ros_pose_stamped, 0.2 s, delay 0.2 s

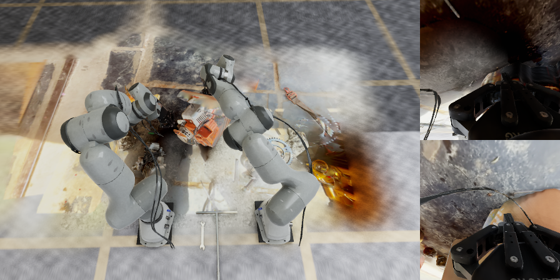R 670 29 70, -20 36 -91, -55 -81 -20, 0. L 498 227 81, -16 -48 -86, 82 -55 15, 0. Camera -193 16 1232, 46 0 -89, -2 -100 -1
right_pose: {position: {x: 0.6700, y: 0.0290, z: 0.0699}, orientation: {x: -0.940, y: 0.268, z: 0.148, w: 0.147}}
right_gripper: {position: 0.0000}
left_pose: {position: {x: 0.4980, y: 0.2269, z: 0.0813}, orientation: {x: 0.860, y: 0.438, z: -0.187, w: 0.183}}
left_gripper: {position: 0.0000}

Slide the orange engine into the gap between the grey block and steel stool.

right_pose: {position: {x: 0.6663, y: 0.0310, z: 0.0696}, orientation: {x: -0.937, y: 0.269, z: 0.162, w: 0.151}}
left_pose: {position: {x: 0.4986, y: 0.2214, z: 0.0809}, orientation: {x: 0.857, y: 0.438, z: -0.197, w: 0.185}}
